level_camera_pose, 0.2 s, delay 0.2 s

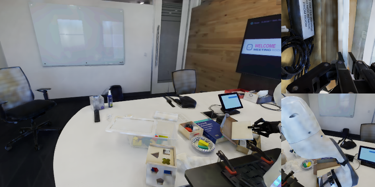R 779 548 811, -68 48 55, -38 -88 29, 13. Camera 670, 1 35 94, 100 -2 0
R695637453432548555462412529013

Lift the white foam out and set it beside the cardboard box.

R695638453431547555463412529000
